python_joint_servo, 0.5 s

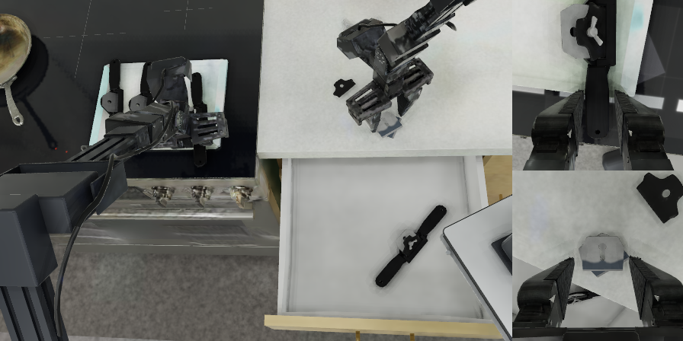R joints 4 34 32 0 22 -1, 326 -272 22, -1 0 -100, 7 -100 0, 55. L joints -29 47 2 10 25 -16, 452 61 29, 26 -10 -96, -33 -94 1, 29. Camera 2 3 850, 39 -2 -92, -42 -90 -16
right.servo_j([0.074, 0.598, 0.555, -0.007, 0.388, -0.017])
right.gripper.move(0.055)
left.servo_j([-0.513, 0.814, 0.030, 0.175, 0.434, -0.282])
left.gripper.move(0.029)

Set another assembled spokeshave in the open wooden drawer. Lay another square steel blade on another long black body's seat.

right.servo_j([0.069, 0.641, 0.542, 0.011, 0.358, -0.026])
right.gripper.move(0.051)
left.servo_j([-0.514, 0.808, 0.031, 0.179, 0.440, -0.285])
left.gripper.move(0.012)
